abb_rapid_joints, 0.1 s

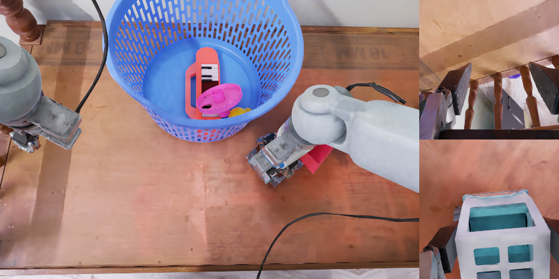R joints -100 -47 61 117 37 -7 -57, 369 -190 95, 0 9 -100, 81 59 5, 72. L joints 67 64 -42 -114 -45 6 66, 389 306 259, 17 24 -96, -91 41 -6, 59. Camera 144 2 865, 35 -5 -93, -1 -100 5
T_ROB_R: MoveAbsJ [-100.3,-46.6,60.9,116.9,36.6,-7.3,-57.0], vmax, fine, tool0;
T_ROB_R: g_MoveTo 71.6;
T_ROB_L: MoveAbsJ [67.2,64.5,-42.2,-114.2,-45.0,5.6,65.9], vmax, fine, tool0;
T_ROB_L: g_MoveTo 59.4;

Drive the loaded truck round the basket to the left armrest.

T_ROB_R: MoveAbsJ [-101.2,-47.8,63.3,119.0,41.8,-12.6,-54.8], vmax, fine, tool0;
T_ROB_R: g_MoveTo 29.9;
T_ROB_L: g_MoveTo 60.3;
